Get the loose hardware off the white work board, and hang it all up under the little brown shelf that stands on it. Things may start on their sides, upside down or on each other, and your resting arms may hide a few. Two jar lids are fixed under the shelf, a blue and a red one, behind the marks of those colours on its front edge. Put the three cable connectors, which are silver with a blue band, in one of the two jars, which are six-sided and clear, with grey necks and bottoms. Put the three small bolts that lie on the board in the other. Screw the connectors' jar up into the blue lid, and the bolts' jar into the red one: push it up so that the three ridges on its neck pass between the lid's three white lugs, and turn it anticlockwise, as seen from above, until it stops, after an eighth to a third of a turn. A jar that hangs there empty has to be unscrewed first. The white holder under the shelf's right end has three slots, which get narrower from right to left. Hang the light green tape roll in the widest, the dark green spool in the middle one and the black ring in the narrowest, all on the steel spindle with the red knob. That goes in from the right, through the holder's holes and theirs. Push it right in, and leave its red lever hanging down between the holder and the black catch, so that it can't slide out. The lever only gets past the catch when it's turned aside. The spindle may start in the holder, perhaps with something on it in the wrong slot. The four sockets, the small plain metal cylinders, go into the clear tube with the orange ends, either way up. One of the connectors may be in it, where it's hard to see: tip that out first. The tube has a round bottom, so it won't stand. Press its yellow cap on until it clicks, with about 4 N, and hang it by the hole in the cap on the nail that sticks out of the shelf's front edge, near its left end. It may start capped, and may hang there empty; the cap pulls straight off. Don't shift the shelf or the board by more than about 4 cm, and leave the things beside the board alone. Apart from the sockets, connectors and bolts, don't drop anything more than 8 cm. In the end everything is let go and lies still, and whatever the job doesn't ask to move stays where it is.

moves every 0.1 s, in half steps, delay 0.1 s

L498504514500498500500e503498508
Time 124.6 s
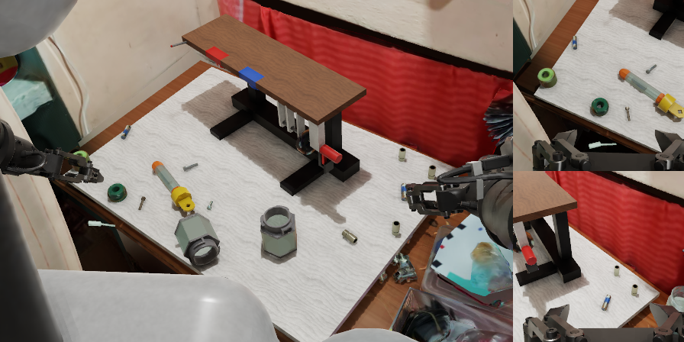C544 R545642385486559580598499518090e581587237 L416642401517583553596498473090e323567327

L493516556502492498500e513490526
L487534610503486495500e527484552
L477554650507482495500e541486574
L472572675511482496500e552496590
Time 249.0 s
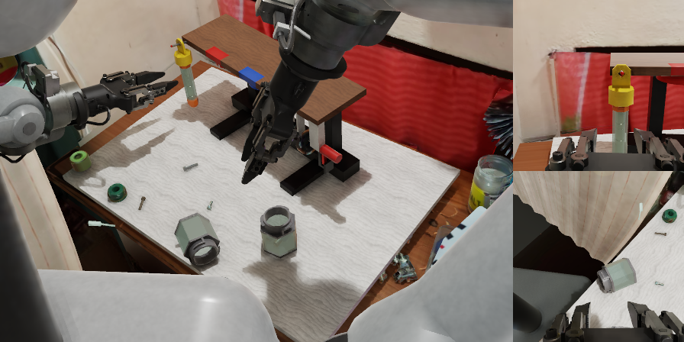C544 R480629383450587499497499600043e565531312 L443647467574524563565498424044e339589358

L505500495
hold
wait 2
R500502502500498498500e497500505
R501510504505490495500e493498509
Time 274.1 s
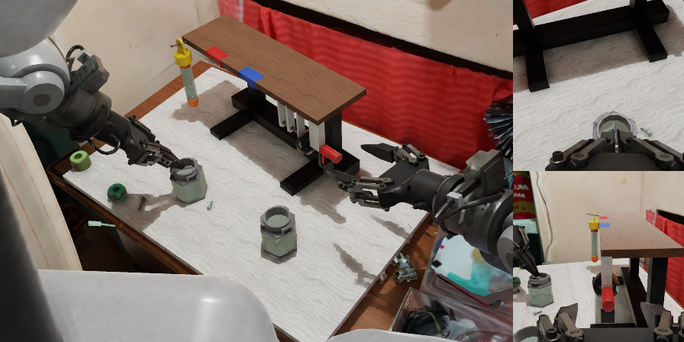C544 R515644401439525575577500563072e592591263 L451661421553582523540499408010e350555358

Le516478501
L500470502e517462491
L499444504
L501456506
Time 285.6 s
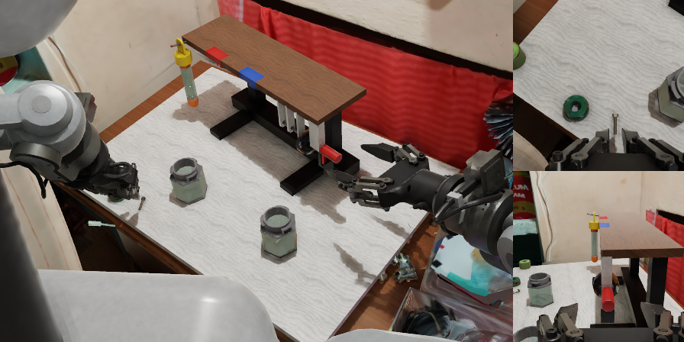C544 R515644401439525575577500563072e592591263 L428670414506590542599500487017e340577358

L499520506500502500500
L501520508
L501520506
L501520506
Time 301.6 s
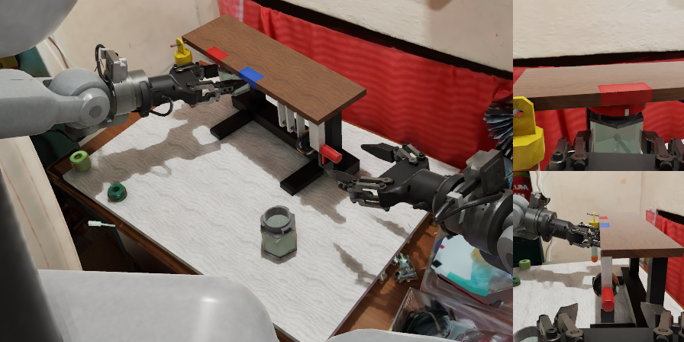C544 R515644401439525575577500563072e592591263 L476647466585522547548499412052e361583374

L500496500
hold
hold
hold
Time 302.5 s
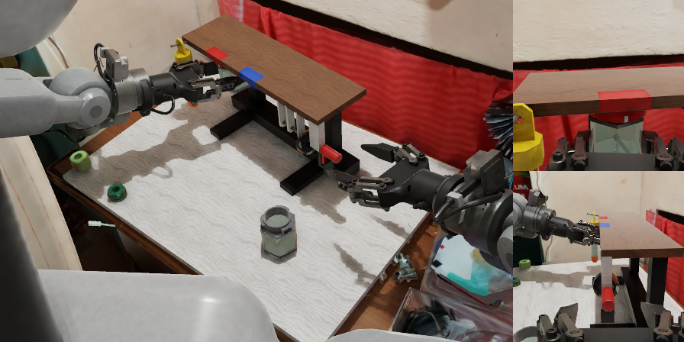C544 R515644401439525575577500563072e592591263 L476646466583522551552499415052e361582373

L500502498500488500500
L498502498500484500500
L498502498500482500500
L498502498498480498500
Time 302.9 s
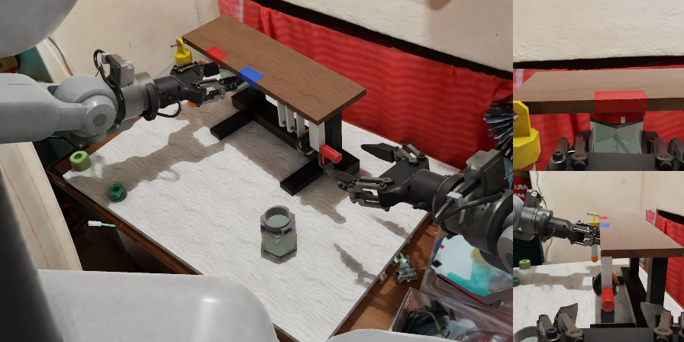C544 R515644401439525575577500563072e592591263 L476646467577522560562500421052e360581373

L498502498498480498500
L500500500500478500500
L500500500500476500500
L498500498500476500500
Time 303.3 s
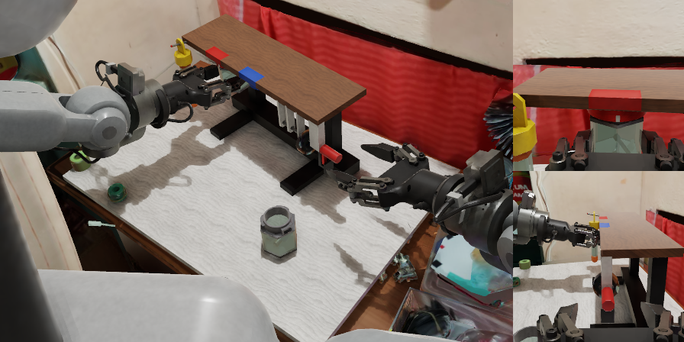C544 R515644401439525575577500563072e592591263 L476646467566522572574499433052e362581374

L498500498500476500500
L500500500500474500500
L500500500500474498500
L500502498498476498500
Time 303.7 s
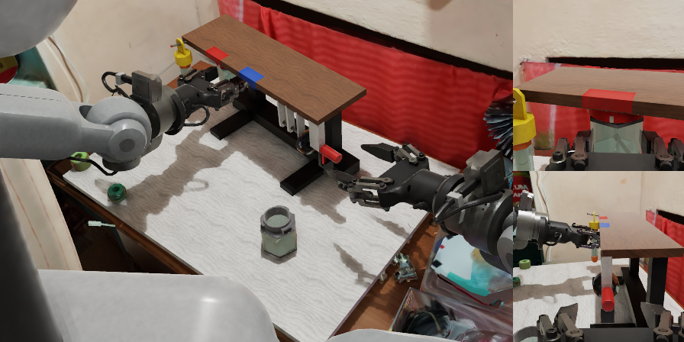C544 R515644401439525575577500563072e592591263 L475646468551522583585499448052e366580376

L498502498498476500500
L498502498500478500500
L500502500500478500500
L500502500500480500500
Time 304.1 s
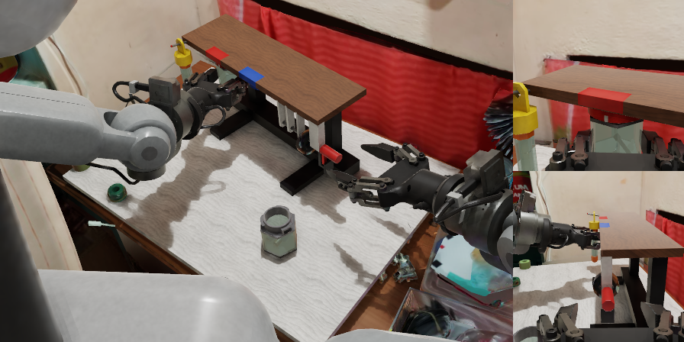C544 R515644401439525575577500563072e592591263 L474646468536522591593500463052e372581378

L500502500500482498500
L500502500500484498500
L500502500500486500500
L500502500500488500500
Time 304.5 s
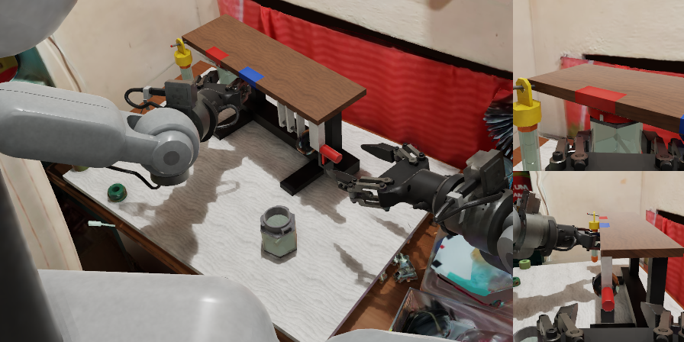C544 R515644401439525575577500563072e592591263 L474646468525522594597499475052e378582380

L498502500500490500500
L500500500498492498500
hold
hold
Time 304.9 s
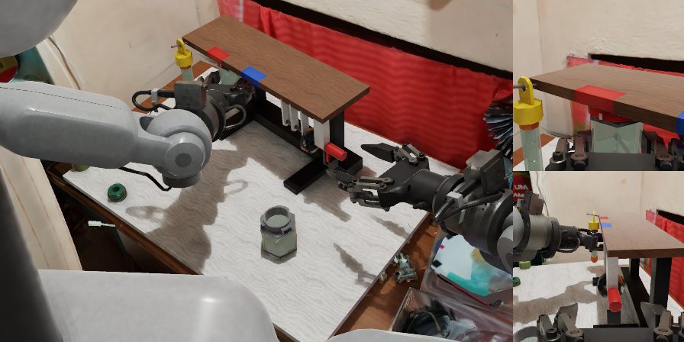C544 R515644401439525575577500563072e592591263 L474646468521522595598499479052e381582381

hold
hold
hold
hold
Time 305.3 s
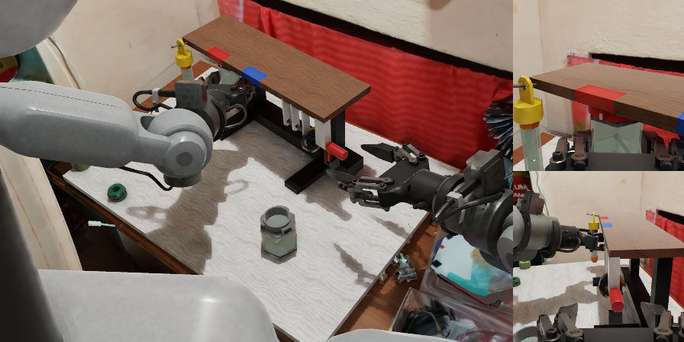C544 R515644401439525575577500563072e592591263 L475646468521523595598499479052e381582381

hold
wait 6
L498500500502500500518
L498500500502500500518
L500500500500500502513
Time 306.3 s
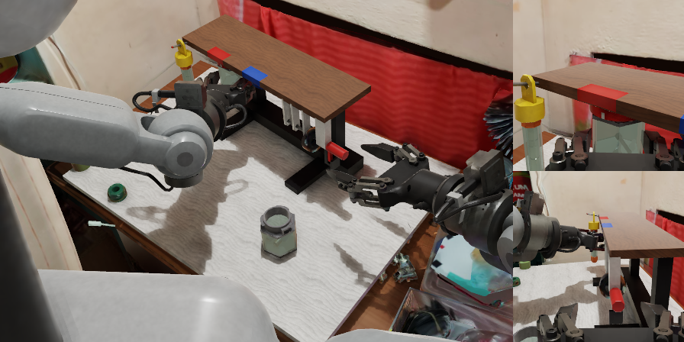C544 R515644401439525575577500563072e592591263 L473646469519522596598498481066e381583381

L508498497
L509494480
L506490464
L507488456502506502500
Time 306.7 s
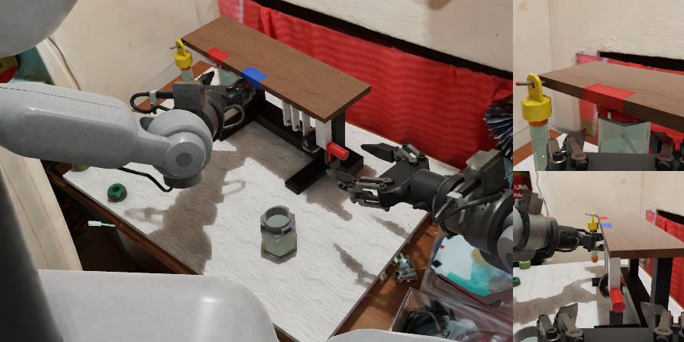C544 R515644401439525575577500563072e592591263 L472646466517523596599498483069e380582381

L508490462502508502500
L509494468500506502500
L508500478
L511502480500506502500
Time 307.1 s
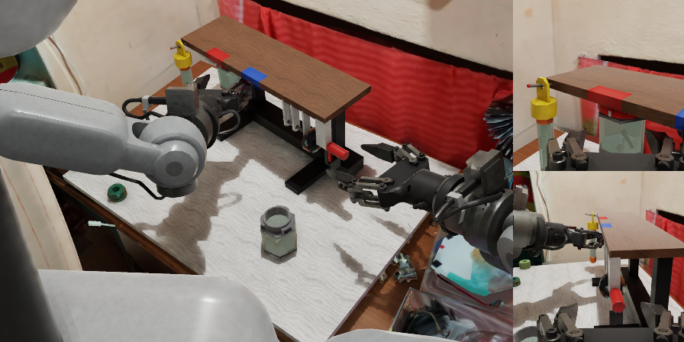C544 R515644401439525575577500563072e592591263 L471643461518523596598498482069e378580380

L509502480500506502500
L507500481502506502500
L507502483502506502500
L507504483
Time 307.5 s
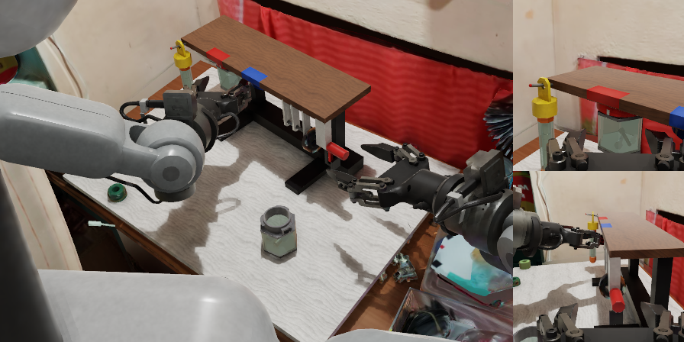C544 R515644401439525575577500563072e592591263 L471643459518522596598498482069e378580380

L507502483
L507502483
L508504486
L510504490
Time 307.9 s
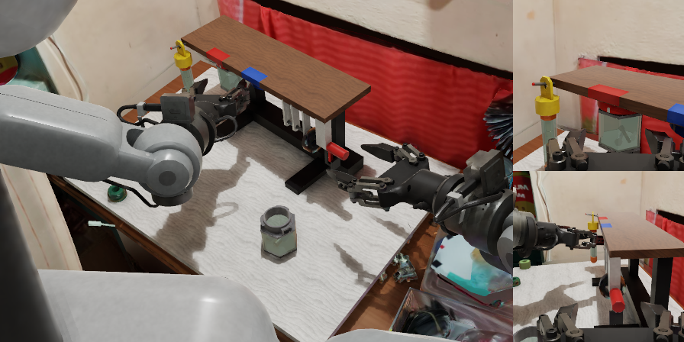C544 R515644401439525575577500563072e592591263 L470643457518522596598498482069e377579380

L509504494
L509504494
L509504494
L509504494
L509504494
L507504495
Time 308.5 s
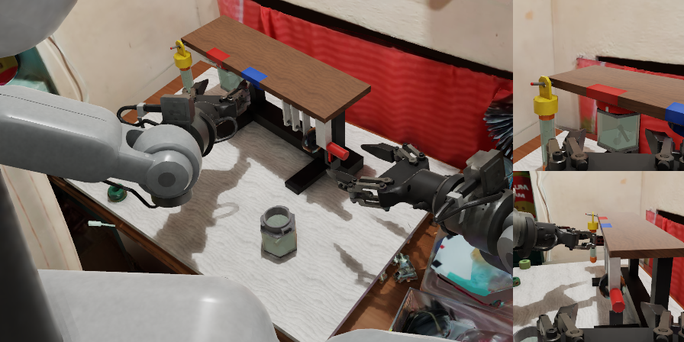C544 R515644401439525575577500563072e592591263 L471643457519522596598498481069e377579380

L505502495
L504502497
L504500497
L504500497
L504500497
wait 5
L504504510500502500500
L505506519500504500500
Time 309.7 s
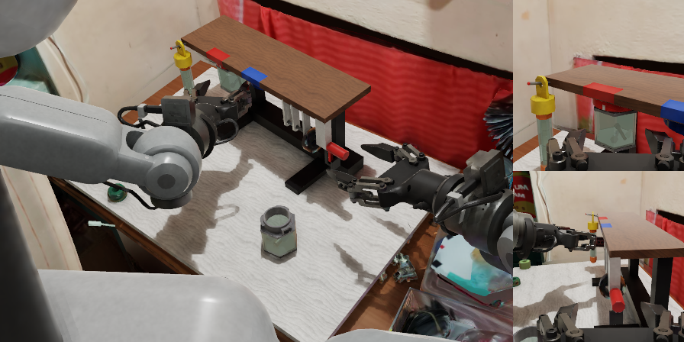C544 R515644401439525575577500563072e592591263 L472643457521522595598499478069e377579380

L500508526500504502500
L498510525498504502500
L499510527498504500500
L499510527500504498500
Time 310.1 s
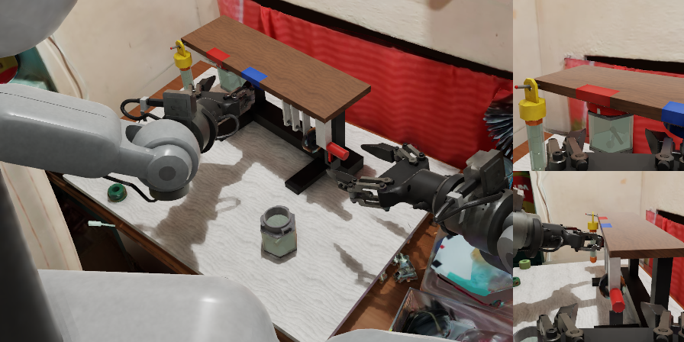C544 R515644401439525575577500563072e592591263 L474644461526522594597499474069e377580380

L498510525
L498508521500502500500
L501506516
L496502511
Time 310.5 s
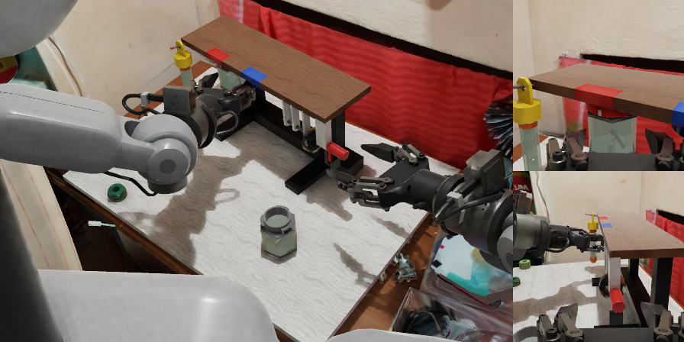C544 R515644401439525575577500563072e592591263 L474645465528522594596499472069e376581380

L498504511500502500500
L500506510
L498504513
L500504512500502500500
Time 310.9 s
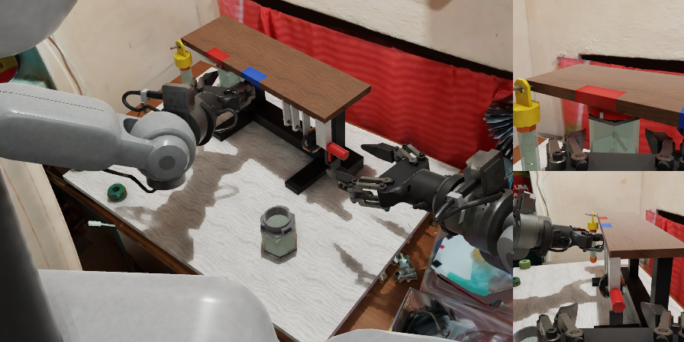C544 R515644401439525575577500563072e592591263 L474646467529522593596499471069e376581380

L500504510
L495502509
L497504505
L498504502498498500495
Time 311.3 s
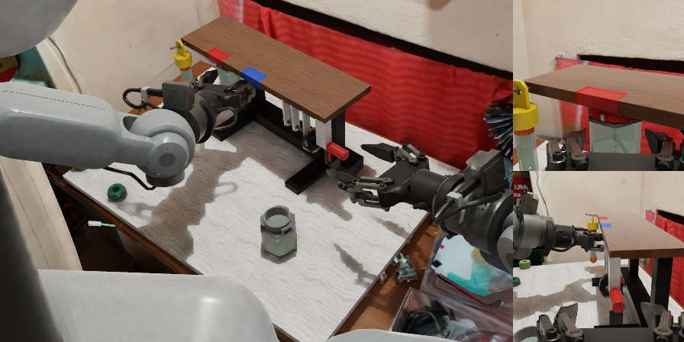C544 R515644401439525575577500563072e592591263 L475646468530522593595499469069e376581380

L498504500498500500495
L498500502500500500490
L496498503500498500490
L496500503500498500490
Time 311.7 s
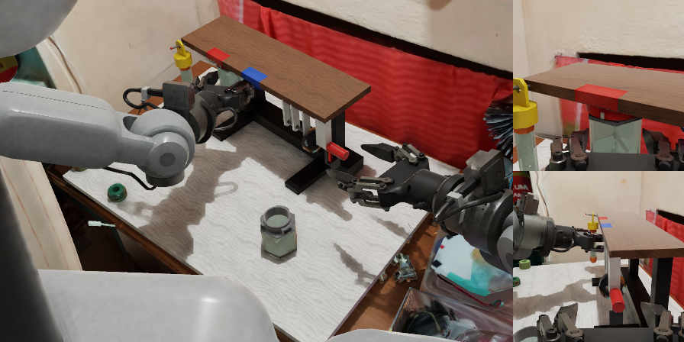C544 R515644401439525575577500563072e592591263 L475646468530522593595500469059e376581380

L498500502500500498490
L498500502500500498490
L496500503500498500490
L498500502500498500490
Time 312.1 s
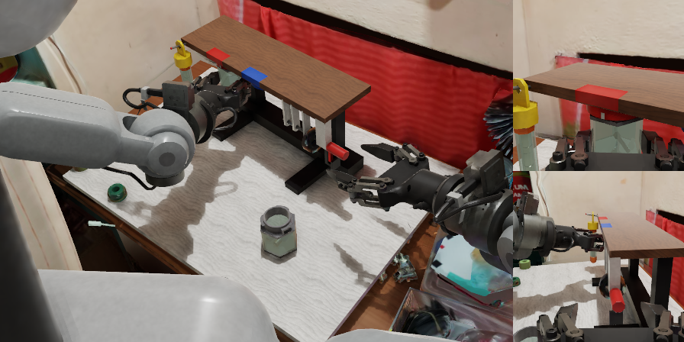C544 R515644401439525575577500563072e592591263 L475646468530522593595500469052e376581380

L500500500500500500495
L498500502500500500495
L498500502500500498495
L498500502500500500505
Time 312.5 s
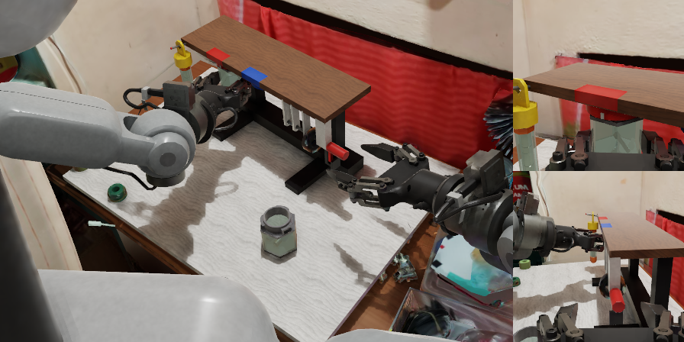C544 R515644401439525575577500563072e592591263 L475646468530522593595500469052e376581380

hold
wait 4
L496500501500498500500
L498500500500496498500
L500500500500494498500
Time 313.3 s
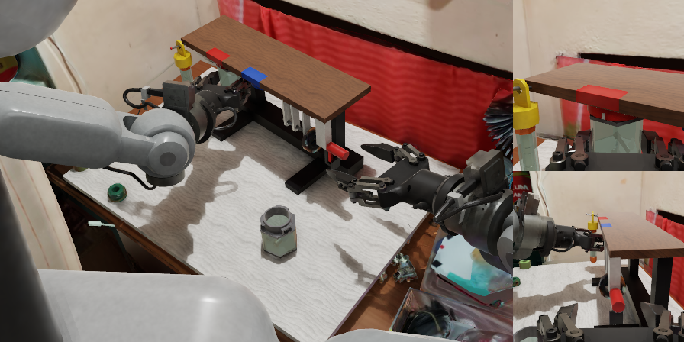C544 R515644401439525575577500563072e592591263 L475646468529522593595500470052e377582380

L500500500500492498500
L500500500500492500500
L500500500500490500500
L500500500500492498500
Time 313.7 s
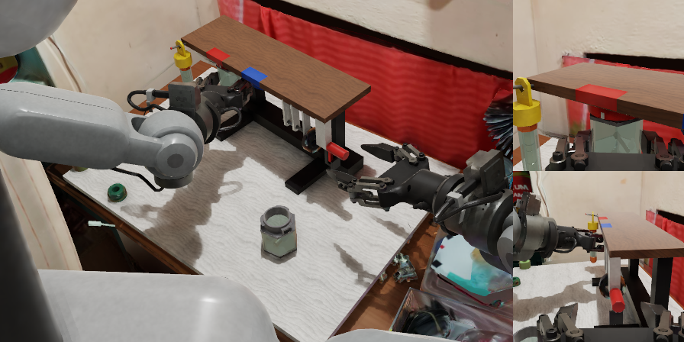C544 R515644401439525575577500563072e592591263 L474646468523522595597500476052e379582381

L500500500500492498500
L498500500500494498500
L498500500500496498500
hold
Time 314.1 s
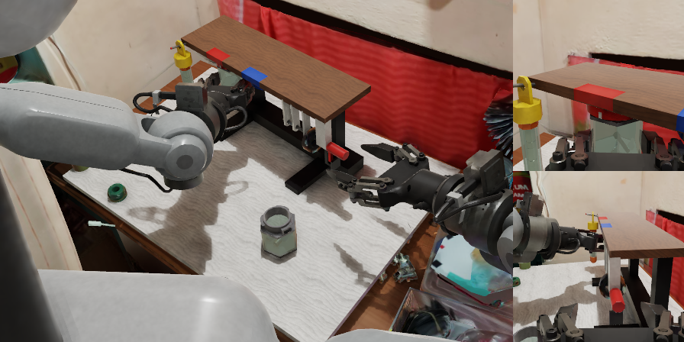C544 R515644401439525575577500563072e592591263 L474646468520522595598500479052e382582381

hold
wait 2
L498500500500498500509
hold
L500500500500500500514
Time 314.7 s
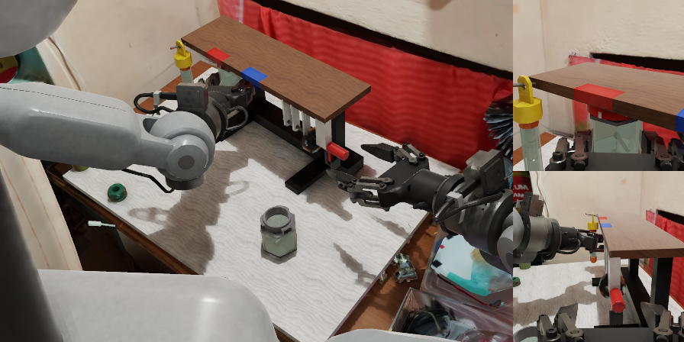C544 R515644401439525575577500563072e592591263 L474646468519522596598499480052e382583381

hold
L502500500500500500513
L506498499500502500507
L508498499
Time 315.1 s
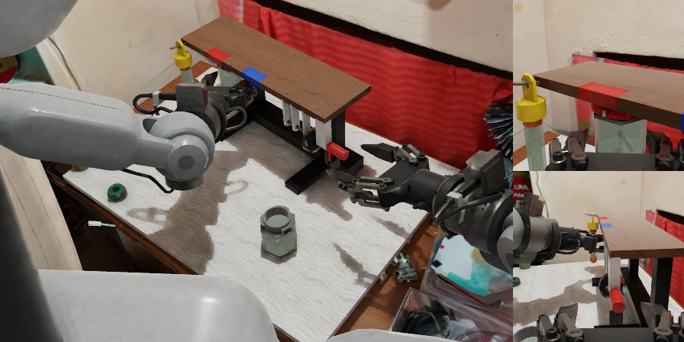C544 R515644401439525575577500563072e592591263 L473647468518522596598500481068e382583381

L508496499
L506496499
L506496499
L506496499
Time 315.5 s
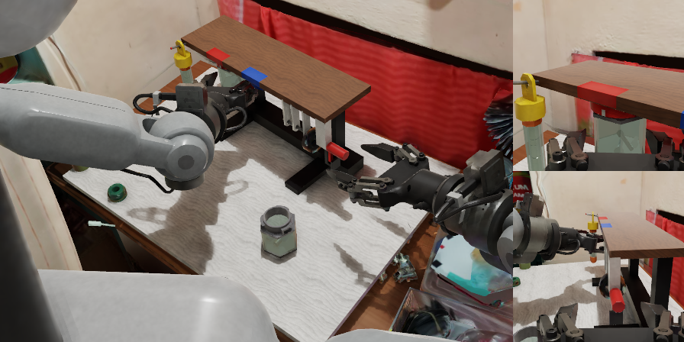C544 R515644401439525575577500563072e592591263 L473647468519523596598500481069e382583381

L506496499
L506496499
L506496499
L506496499
L504496499
L504496499
L504496499
L502496500
L502496500
L502496500
L502496502
L502496502
L502496502
L502496502
L502496502
L497492484
L495490468
L494488465
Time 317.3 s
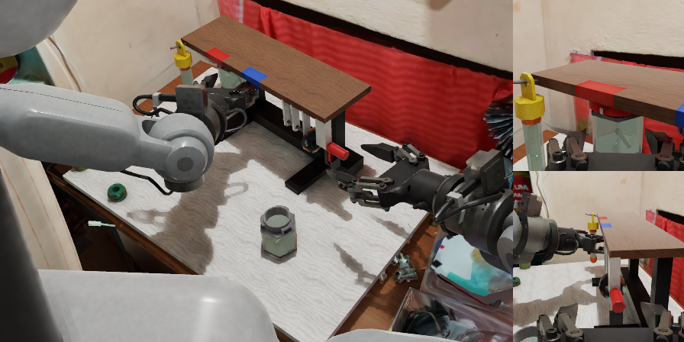C544 R515644401439525575577500563072e592591263 L473646465519523596598500480069e381582381

L495488470
L492492475
L492496487
L490502490
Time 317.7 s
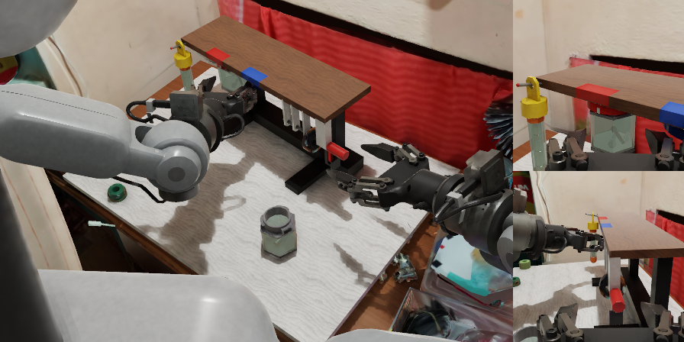C544 R515644401439525575577500563072e592591263 L474643460521521596598499479069e380580381

L486508488
L488508488
L488508490
L488508490
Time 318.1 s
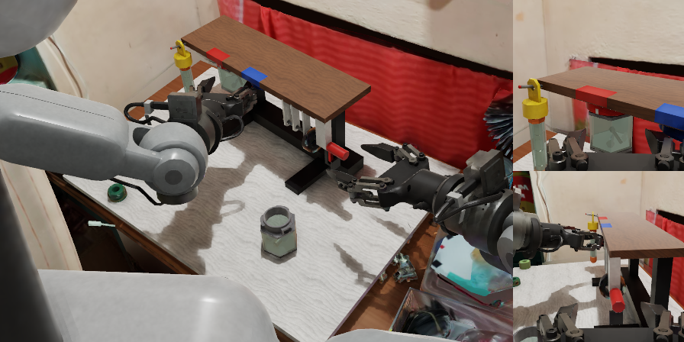C544 R515644401439525575577500563072e592591263 L474643458521521596598499479069e379579380

L486508490
L486508490
L487508494
L487510498
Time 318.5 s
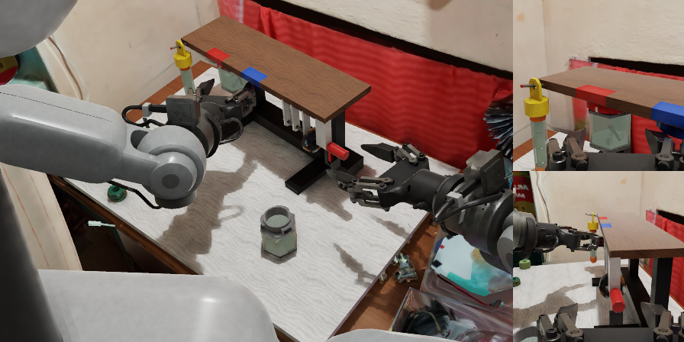C544 R515644401439525575577500563072e592591263 L473642456521521595598499479069e379579380

L486510500
L486510500
L488510500
L490510502
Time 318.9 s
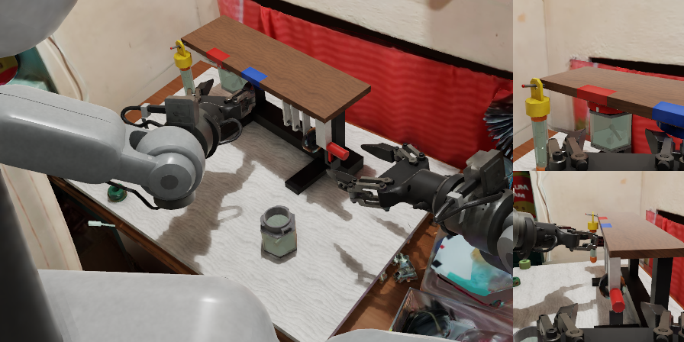C544 R515644401439525575577500563072e592591263 L473642456520521596598499479069e378579380

L490510502
L492510499
L492510499
L492510501
L492510501
L492510499
L492510499
L494510499
L494512499
L489526486497500505500e496508499
L478560445492506512500e479520498
L462604389485512521500e460536491
L450630338480518526500e445550485
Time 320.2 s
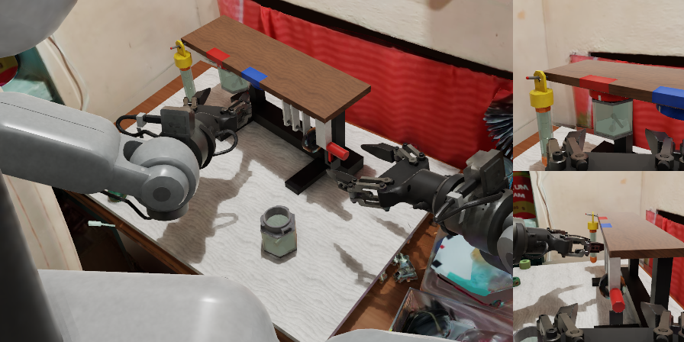C544 R515644401439525575577500563072e592591263 L469650446522525594597505476069e374582379

L450628304478524524500e438554480
L450604294477524518500e437552474
L458574302478522512500e443546473
L466544339481518507500e453536476
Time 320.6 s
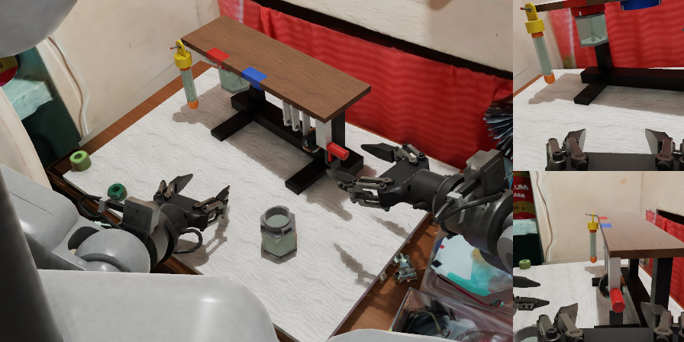C544 R515644401439525575577500563072e592591263 L461667413532538587591513461069e364590376

L478524394487510504500e471524483
L488514453492504503500e489512494
L493512485
L491510495
